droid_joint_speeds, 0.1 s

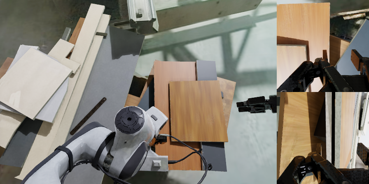R joints -41 23 -6 -120 46 95 -64, 418 -484 93, 16 85 -50, 9 49 87, 65. L joints -38 -8 -10 -144 -16 143 -31, 308 -69 144, -2 -18 -98, 13 98 -18, 47. Camera 194 -11 913, 39 -5 -92, -12 -99 0

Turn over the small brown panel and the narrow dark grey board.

[0.00, 0.00, 0.00, 0.00, 0.00, 0.00, 0.00, 0.26, 0.03, -0.04, 0.04, -0.04, -0.01, -0.01, 0.07, 0.46]
